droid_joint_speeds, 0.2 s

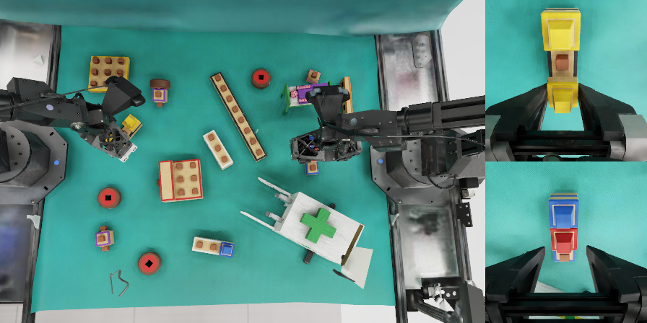R joints -5 -7 50 2 48 80, 14 -229 55, -2 -2 -100, 8 -100 1, 48. L joints 13 -9 57 0 42 -39, 47 264 34, 0 1 -100, -61 -79 -1, 30. Camera -145 -12 826, 18 -5 -98, 0 -100 5

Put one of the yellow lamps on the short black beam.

[0.00, 0.00, 0.00, 0.00, 0.00, 0.00, 0.27, 0.00, 0.02, 0.04, 0.00, -0.06, 0.00, 1.00]
